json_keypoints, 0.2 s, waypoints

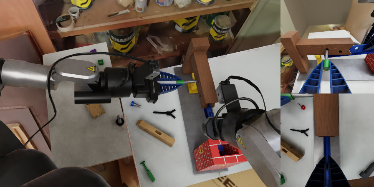R 437 -46 126, 23 29 -93, 77 -64 -1, 4. L 461 116 140, 75 -62 -23, -64 -77 -1, 15. Camera 152 -21 775, 29 28 -91, 69 -72 0
{"right": {"points": [409.1, -80.7, 238.0, 427.6, -38.4, 126.6, 446.0, -53.8, 126.4]}, "left": {"points": [371.5, 190.5, 166.9, 449.9, 102.1, 139.6, 472.4, 128.9, 139.8]}}

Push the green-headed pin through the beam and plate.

{"right": {"points": [404.5, -84.7, 238.7, 427.6, -40.5, 129.1, 442.9, -53.3, 129.0]}, "left": {"points": [371.7, 190.7, 166.8, 454.9, 108.1, 139.4, 467.8, 123.4, 139.6]}}
